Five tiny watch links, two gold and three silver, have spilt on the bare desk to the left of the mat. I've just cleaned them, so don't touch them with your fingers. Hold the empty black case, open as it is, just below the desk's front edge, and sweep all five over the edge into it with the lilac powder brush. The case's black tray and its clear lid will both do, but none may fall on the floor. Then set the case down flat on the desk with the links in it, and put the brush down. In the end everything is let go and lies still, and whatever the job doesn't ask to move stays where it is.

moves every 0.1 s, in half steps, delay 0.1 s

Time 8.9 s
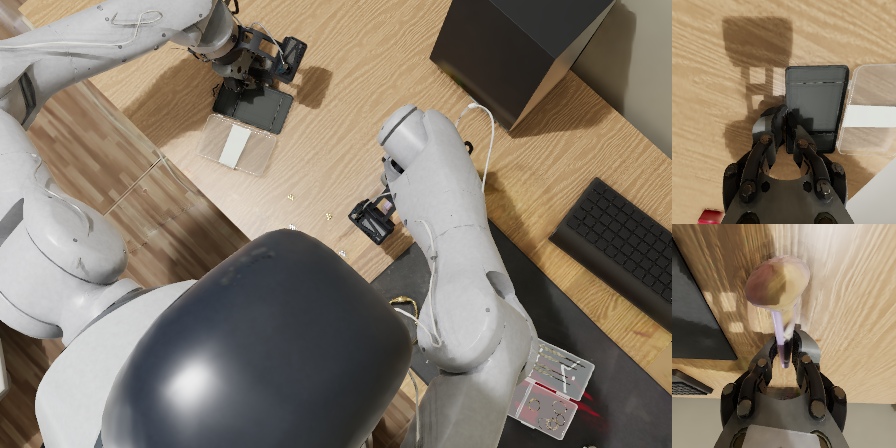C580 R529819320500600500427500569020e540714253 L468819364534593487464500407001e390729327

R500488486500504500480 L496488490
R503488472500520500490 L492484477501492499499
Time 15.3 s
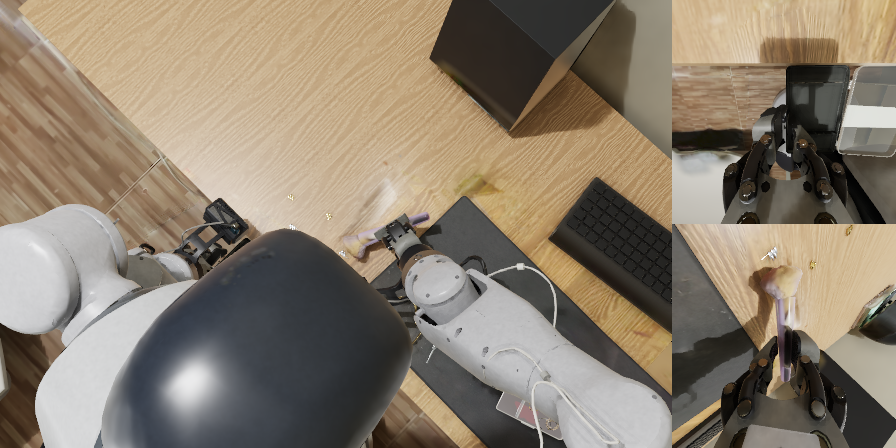C580 R523808299474581553451442565018e573697225 L452824287525593526571500430001e362734272

R497504497
R499504496
R499504496
R500504497
R500504497
R499504496
R500500497501502499490
R500496497504502499490
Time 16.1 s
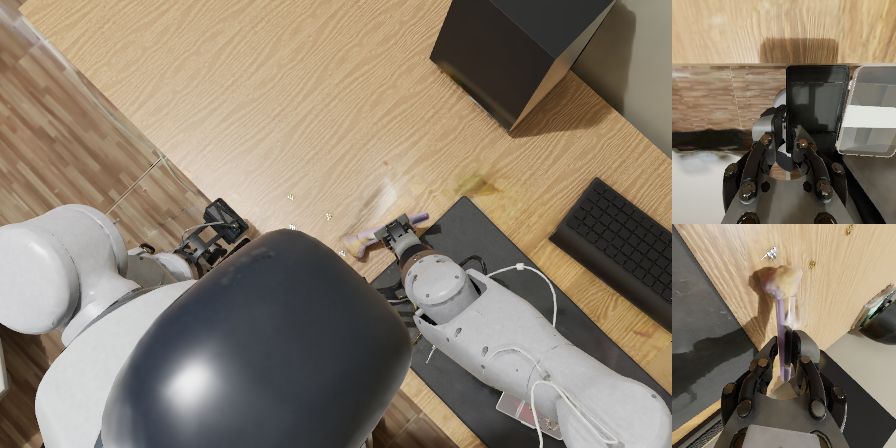C580 R523808299475581553451442565018e573697225 L452824287525593526571500430001e362734272

R500498497
R500498497
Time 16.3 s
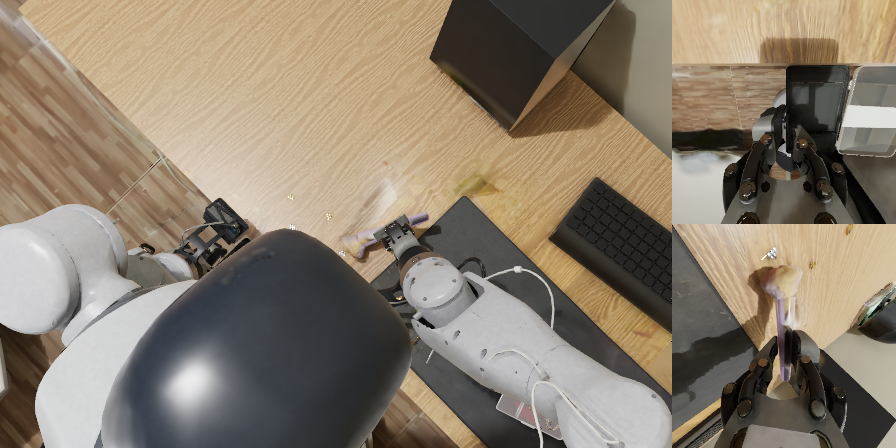C580 R523808299475580554451441565018e573697225 L452824287525593526571500430001e362734272

hold
hold
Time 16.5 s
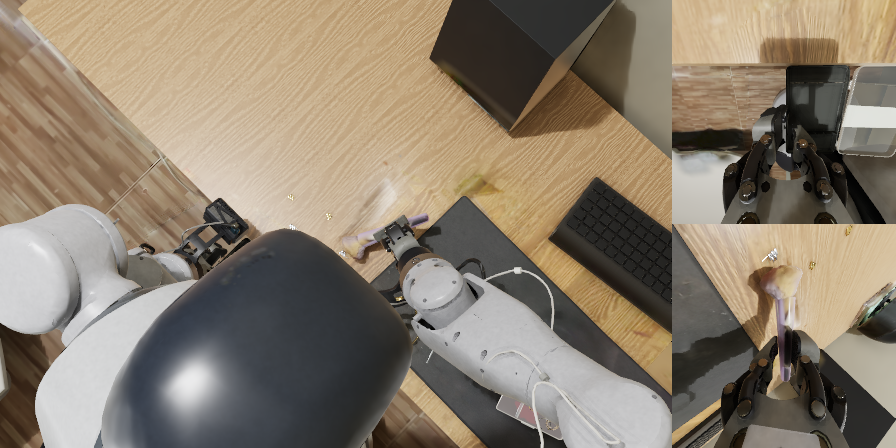C580 R522808298475580554451441565018e573697225 L452824287525593526571500430001e362734272

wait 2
R496500499
R489500494
